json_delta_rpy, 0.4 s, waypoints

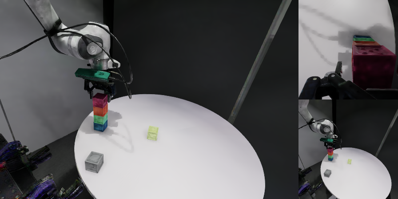R 544 69 188, 0 0 -100, -46 89 0, 88. Camera 120 -480 573, 75 47 -46, 59 -80 13

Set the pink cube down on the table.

{"arm": {"position": {"x": -1.0, "y": -0.2, "z": 0.2}, "grip": 0.95}}
